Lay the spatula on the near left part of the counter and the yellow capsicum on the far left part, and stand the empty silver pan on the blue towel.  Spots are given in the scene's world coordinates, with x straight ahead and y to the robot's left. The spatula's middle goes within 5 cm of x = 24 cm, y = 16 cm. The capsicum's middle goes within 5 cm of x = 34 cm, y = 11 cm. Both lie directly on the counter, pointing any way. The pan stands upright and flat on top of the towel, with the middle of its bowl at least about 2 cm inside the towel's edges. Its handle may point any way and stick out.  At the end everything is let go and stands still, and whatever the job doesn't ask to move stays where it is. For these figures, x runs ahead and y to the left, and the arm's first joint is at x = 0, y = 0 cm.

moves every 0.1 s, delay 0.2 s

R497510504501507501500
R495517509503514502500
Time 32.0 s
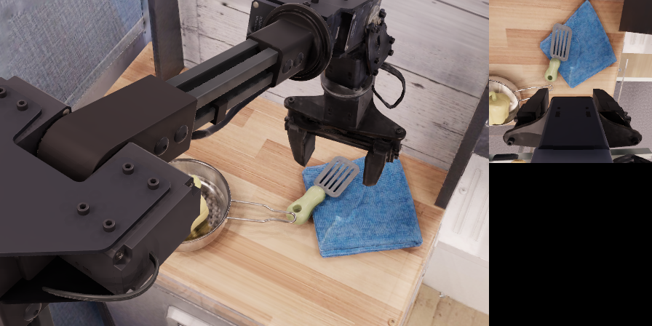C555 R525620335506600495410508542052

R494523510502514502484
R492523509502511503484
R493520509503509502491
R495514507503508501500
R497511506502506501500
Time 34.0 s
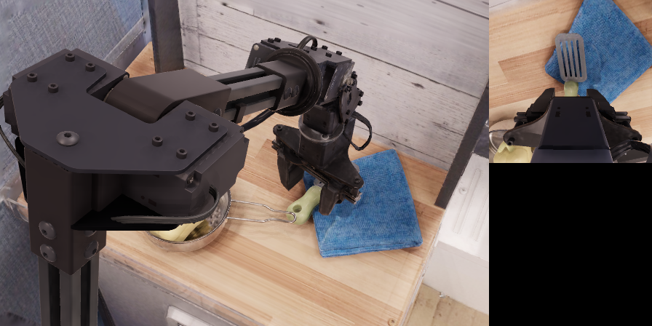C555 R520639340500600497427502568037

R501498501
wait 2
R500503500
R500507500
R500506501
R499507499
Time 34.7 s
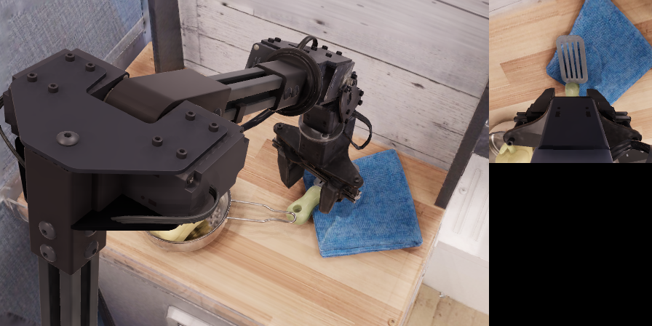C555 R520639341501600499427502569037

R499509498
R499510499
R499507498
R499504498499499501464
R499502499499499501464
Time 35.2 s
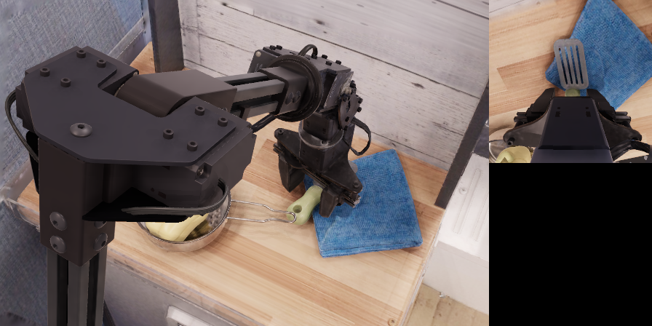C555 R521642342501600499427501569037

R500502499499500501478
R499502498499500500483
R499502499499499500483
R500502499499500501483
hold
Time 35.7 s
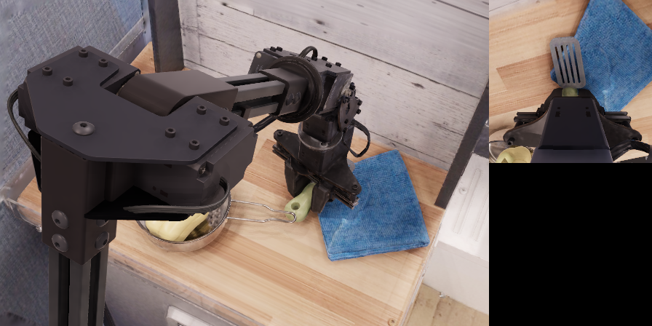C555 R520642342501600499428501569019

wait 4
R506488506
R512476511
R498465509
R482457507502501498490
R472468503503502498490
R464482504503500498490
R462490502
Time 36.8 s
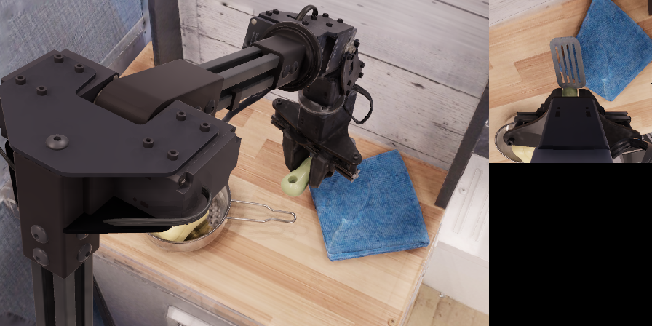C555 R518631344499600497429501571019

R462492501
R462492501501500499490
R462494501
R477495502
R477495501502499500490
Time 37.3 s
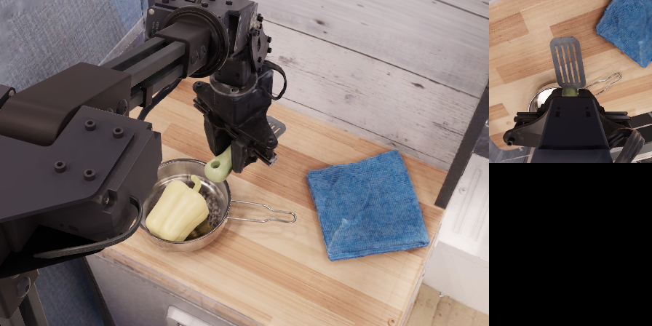C555 R499628344500600497431502572019

R469495501503502500490
R463495501
R474495502
R476496501502500500490
R469497501
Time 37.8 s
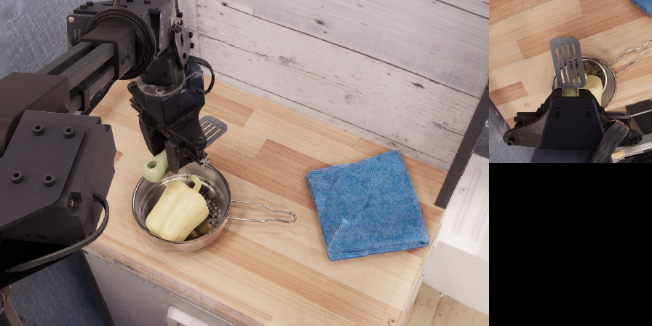C555 R485628344500600497431503572019

R462498501
R465508501502499500490
R473516500
R479517499500501500490
R483514498
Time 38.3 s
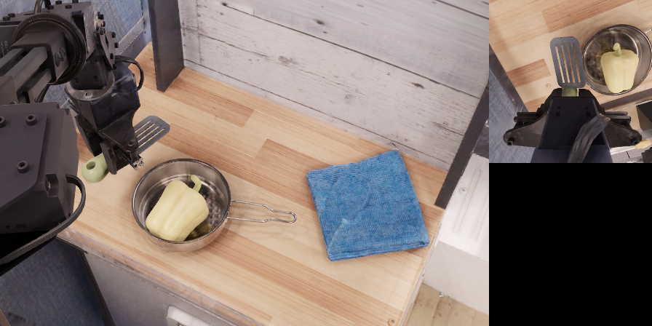C555 R471630344501600499432501574019

R490512500
R495511500
R497510500
R497507500
R497506500
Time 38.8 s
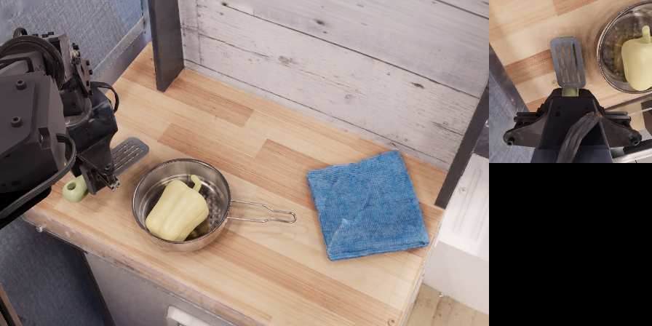C555 R466638344501600498433502574019

R498505500
R498505500
R497506500
R498504500
R498500500
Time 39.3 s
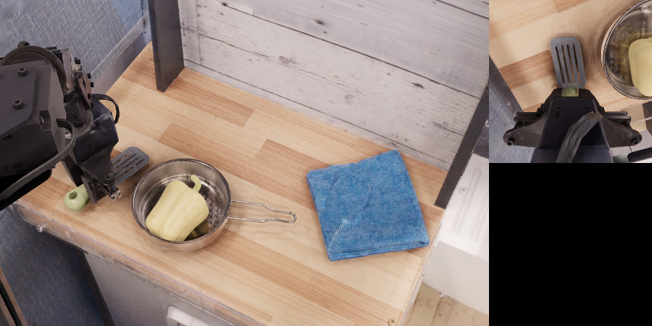C555 R465642344501600498433502574019

R498500500
R498500499
R498500500
R498500500
hold
R499499500501501500517
R499498500501500500517
R499498500500499500513
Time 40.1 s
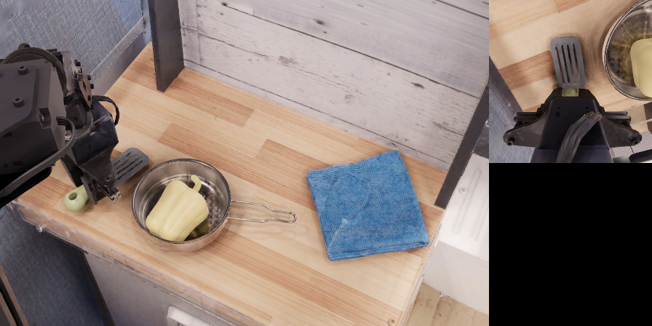C555 R465642344501600499433501575020

R501498502
R501498501
R501498501
R502497502
R501498502
hold
R502485502500501500519
R503472504500501500519
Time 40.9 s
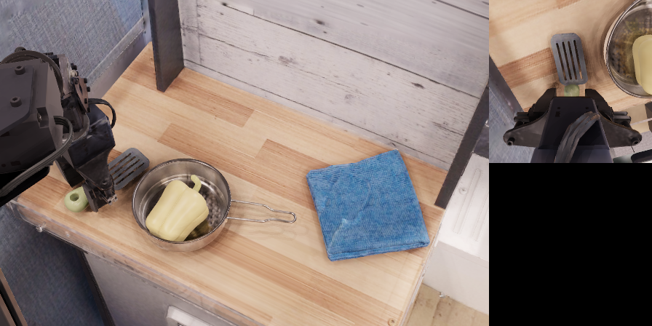C555 R464643344501600499433501574034

R516463501501496500510
R528459496502492500500
R536475492502495500500
R534490491502496500500
R530498491501497500500
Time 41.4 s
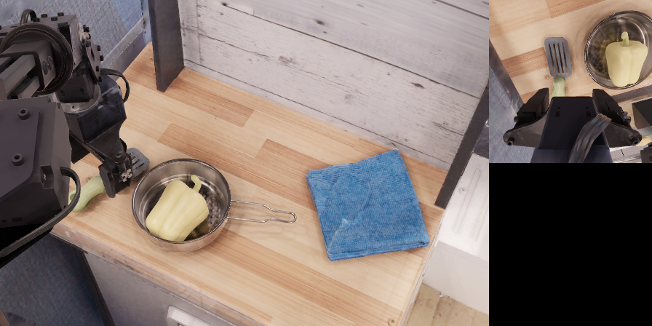C555 R470630342500600498428502570052

R525500491500498500500
R516499494
R512503495500499500500
R511505497501497500500
R511506497
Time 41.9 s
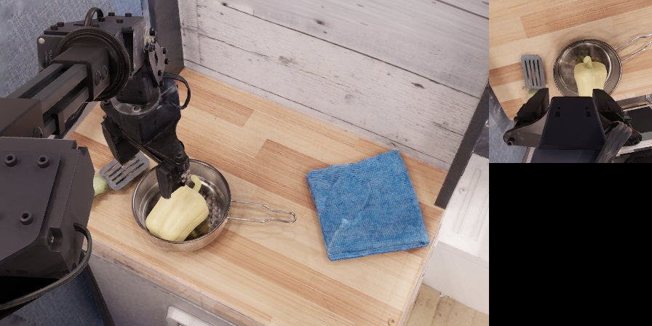C555 R482628339500600498425501566052

R509506497500499499500
R508506498
R507506498500498500500
R507505498
R507506498499499500500
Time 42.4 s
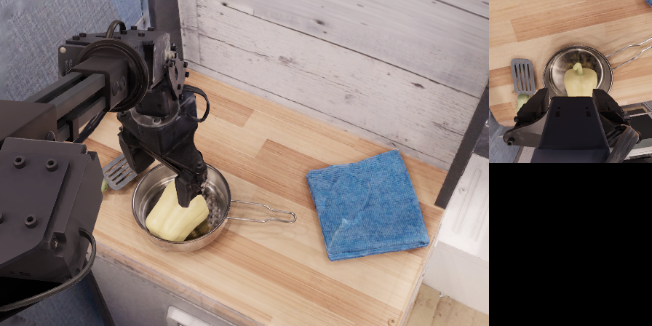C555 R486631338500600499423500563052

R506504498
R503503498
R502501500
R501501499
hold
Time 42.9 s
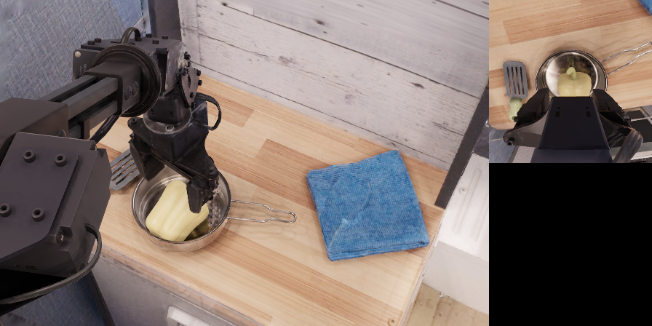C555 R488632338500600499422501562052

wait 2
R501504500
R500507500
R499508498
R499506498
R499506499
R499507500
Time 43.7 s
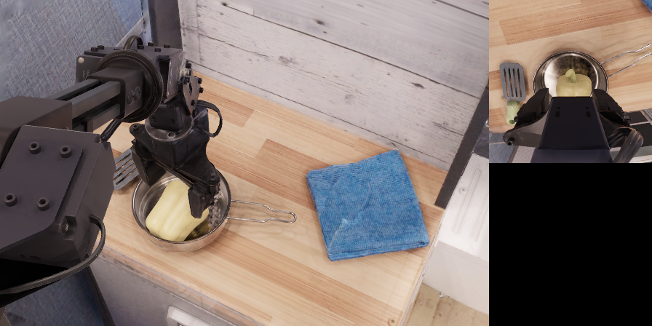C555 R488634337500600499422501562052

R499508499
R500508499
R499505500
R499505500
R499506500
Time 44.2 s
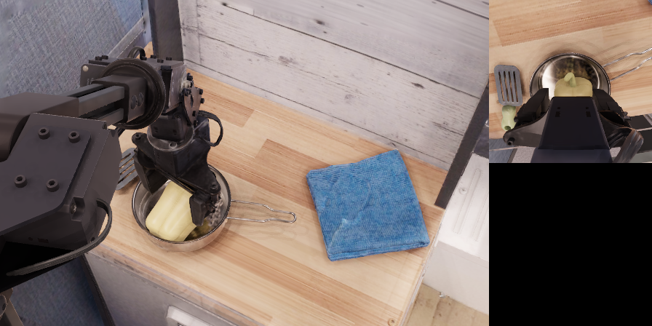C555 R488637337500600499422501562052

R499507499
R500508500
R499505500
R499502500500499500479
R499500500500499500479
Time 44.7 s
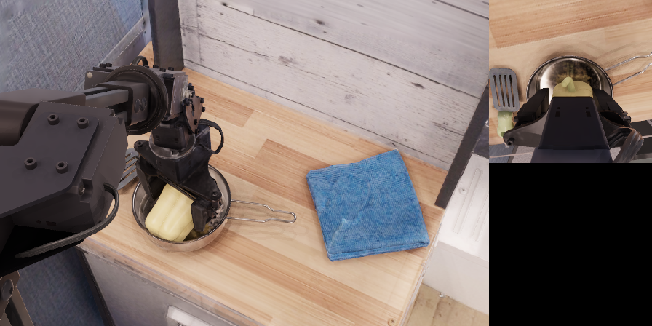C555 R488640337500600499422501562052

R499500500500500500487
R499500500500500500491
R499500500500500500491
R499500500500500500491
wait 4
R503487507
R505474514
R507467530501504499490
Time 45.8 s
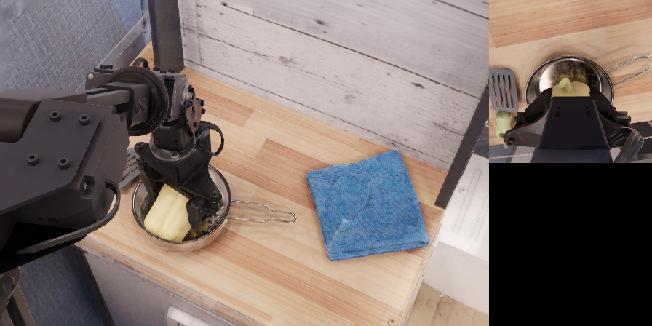C555 R488641337500600498421501562040

R507466542502509499490
R506475542502511500490
R504487537500509500490
R502492529499507500490
R501508521500507500490
